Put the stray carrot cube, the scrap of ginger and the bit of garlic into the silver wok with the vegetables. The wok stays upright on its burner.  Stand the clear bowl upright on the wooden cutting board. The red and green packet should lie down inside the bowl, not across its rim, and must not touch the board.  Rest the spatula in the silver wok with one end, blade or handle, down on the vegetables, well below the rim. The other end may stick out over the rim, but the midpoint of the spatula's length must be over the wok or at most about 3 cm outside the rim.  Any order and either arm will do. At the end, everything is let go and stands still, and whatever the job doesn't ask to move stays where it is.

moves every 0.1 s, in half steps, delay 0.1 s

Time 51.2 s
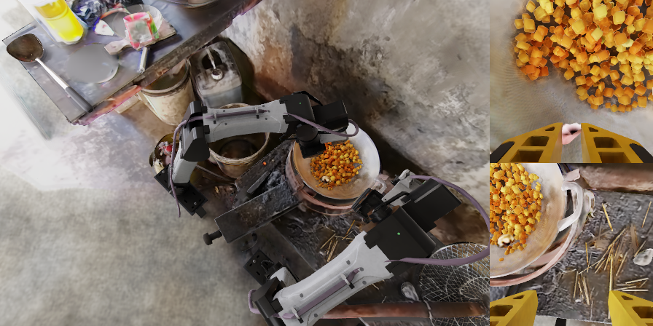C568 R581653285534589532575495434048 L561683340535593508517502402011

L542532483495508489490
L522528482495508493490
L506520481494506499518
L506506481495506496518
L508500480494508495513
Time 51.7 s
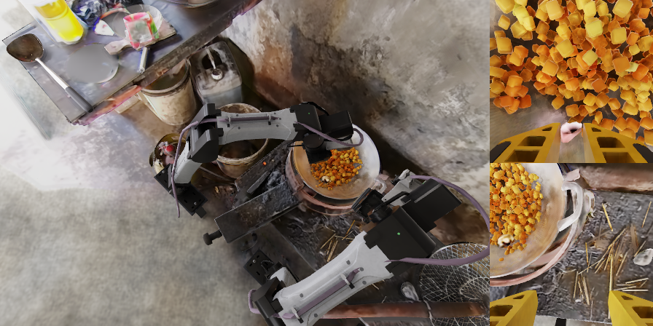C568 R581653285534589532575495434048 L567690339537593508516502401021

L506498481495508496500
L506494481495508496500
L506492481495506496500
L506492484495506496500
L505492487497506495500
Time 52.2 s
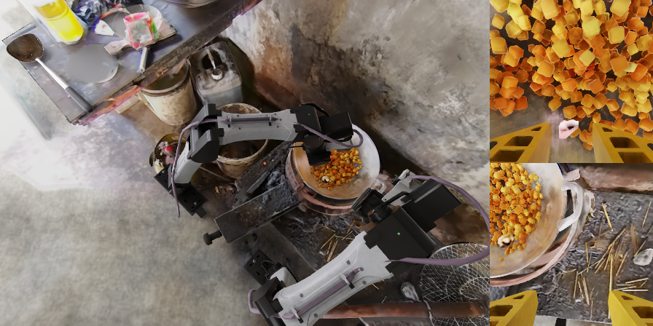C568 R581653285534589532575495434048 L567691338537593507516501401028

L504494492
L499496496
L496496498
L497494500
L498492501
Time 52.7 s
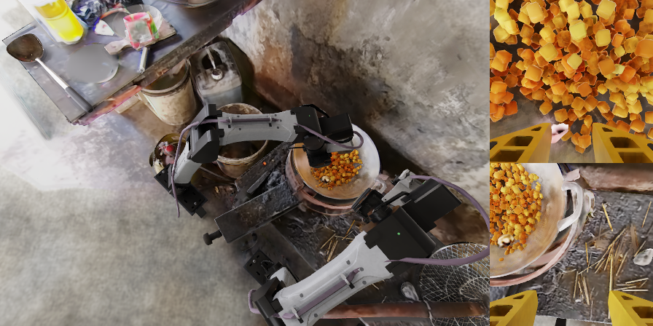C568 R581653285534589532575495434048 L568691337538592505513499401028

L498492501
L498492501
L498492501
L500490500
L501490502
L501490502
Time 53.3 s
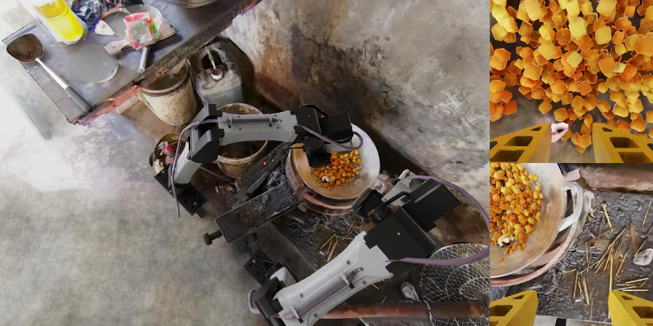C568 R581653285534589532575495434048 L568692337538592505513499401028

L501492502
L501494502
L501496502
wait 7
L490476500
L479454498
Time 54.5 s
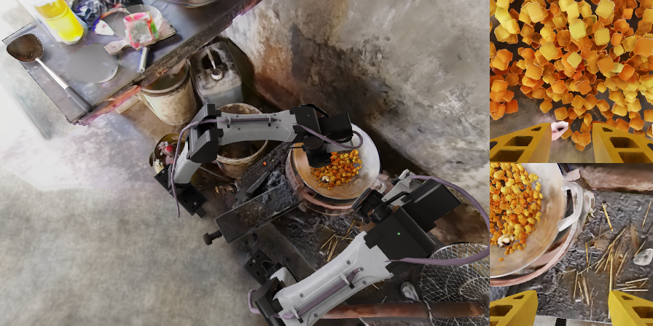C568 R581653285534589532575495434048 L568691337538592505513499401028

L448424503499510498500
L425400509500522493500
L394420524499550491513
L370456545499572491513
L349504553497590500514
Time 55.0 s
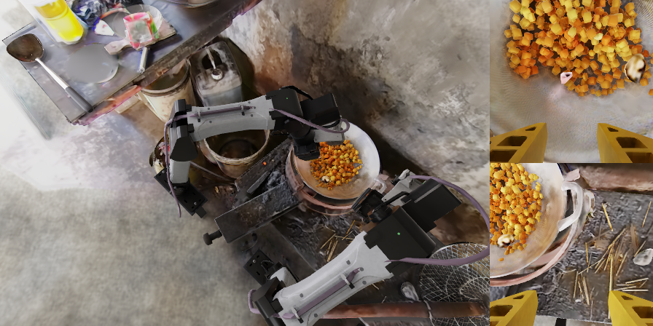C568 R581653285534589532575495434048 L554674338543590500500500400037

L352530544496604501508
L368558532494608499500
L384576526494608492500
L425616509497584492500
L459642497501560494500
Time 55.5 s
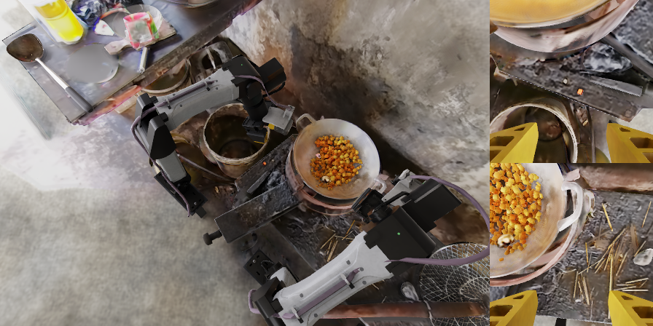C568 R581653285534589532575495434048 L523681349534591477450496414048

L485650486500536500500
L491646480496520505500
L500634476493508507500
L503632466491504511500
L501614463489502515500
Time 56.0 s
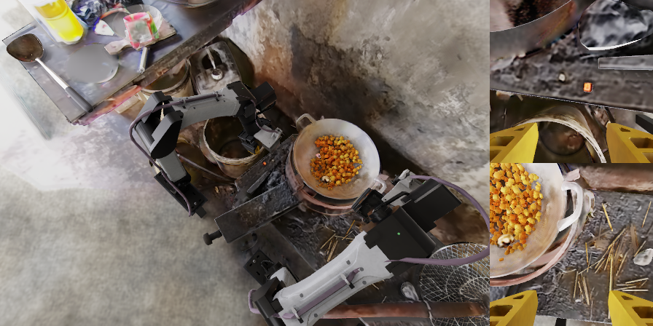C568 R581653285534589532575495434048 L522706349535590475433505426048

L496596466487498516500
L491566477489496515500
L484548482489496515500
L484538484489496513500
L485536486489496513500
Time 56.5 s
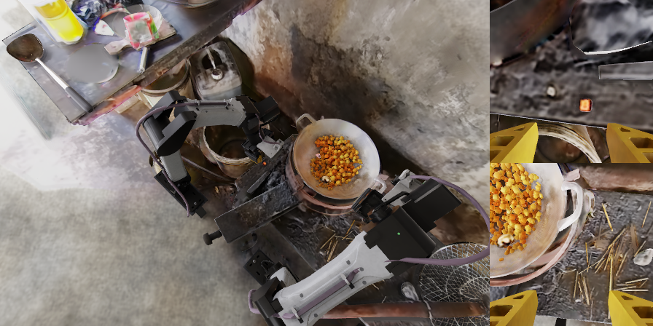C568 R581653285534589532575495434048 L524716346533591474432504427048

L485536486489496513500
L485534486489498513500
L486528488493498510500
L491516491495500506500
L497506495
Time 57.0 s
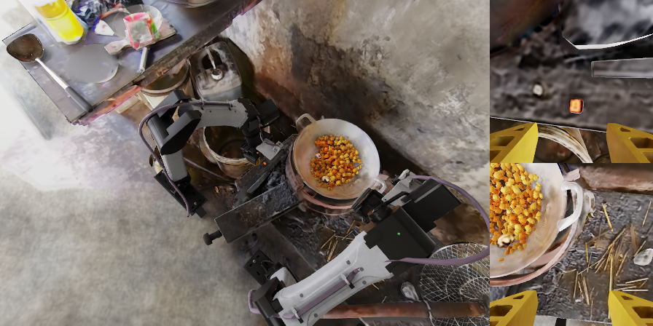C568 R581653285534589532575495434048 L523719345529592472433498426048

hold
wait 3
L505508494
L512518489
L514524485
L512526486
